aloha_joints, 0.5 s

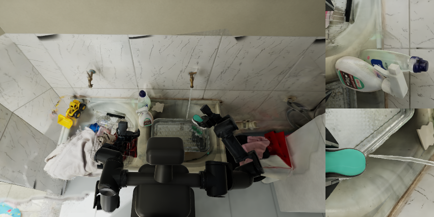R joints -12 -48 17 -116 -16 62 41, 463 -257 60, 40 43 -81, 75 -66 2, 48. L joints 21 11 12 -161 32 82 10, 360 220 152, 82 -13 -56, -15 -99 1, 107. Camera -147 -4 1326, 49 1 -87, 2 -100 0
[0.372, 0.194, 0.210, -2.806, 0.553, 1.438, 0.175, 1.00, -0.206, -0.829, 0.298, -2.018, -0.279, 1.090, 0.714, 0.45]

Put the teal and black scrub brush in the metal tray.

[0.372, 0.194, 0.210, -2.806, 0.553, 1.438, 0.175, 1.00, -0.094, -0.779, 0.310, -2.003, -0.244, 1.016, 0.632, 0.05]
